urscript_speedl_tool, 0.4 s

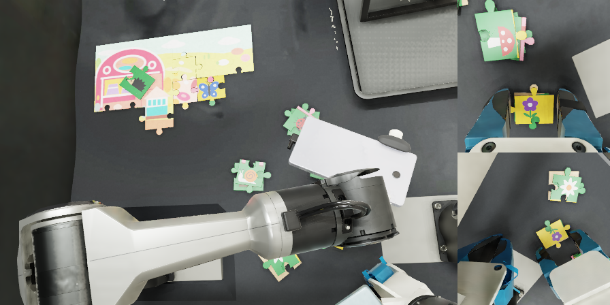R 119 657 -65, -16 98 7, -60 -15 78, 0. L 66 686 35, 4 100 6, 92 -2 -40, 62. Camera 703, -16 96 21, 99 16 0

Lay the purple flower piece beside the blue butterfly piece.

speedl(in_tool([0.000, 0.000, 0.000, 0.00, 0.00, 0.00]), a=5) # right
rq_move(255) # right
speedl(in_tool([-0.003, 0.000, 0.004, 0.00, 0.00, 0.00]), a=5) # left
rq_move(134) # left
